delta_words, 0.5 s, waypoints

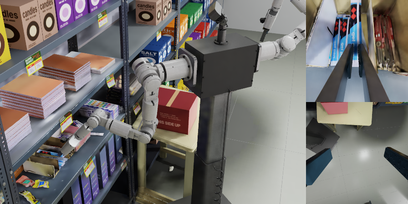R 668 804 2178, -13 96 25, 45 -16 88, 94. L -503 1285 1653, -64 75 18, 27 1 96, 8. Base. Head 54 46. Camera 1348, 0 50 86, 100 0 0

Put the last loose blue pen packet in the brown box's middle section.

R right 0 L left 6 down 27 near 1 cw 1 close 8 B500500500 E500500
